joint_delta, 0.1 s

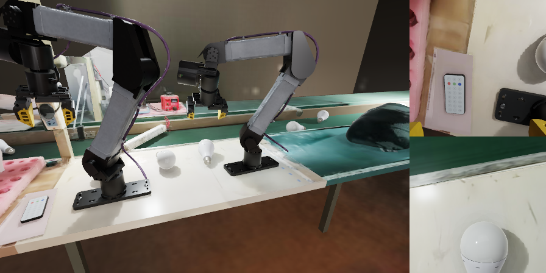R joints 63 62 56 -76 29 75, 150 -108 164, 50 -11 -86, -24 -97 -1, 92. L joints 60 59 70 -90 4 50, 88 362 210, 15 14 -98, 18 -98 -11, 64. Camera -526 150 366, 87 -33 -37, -35 -94 0

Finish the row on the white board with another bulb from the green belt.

R498502501493503495501 L500500500500500500501
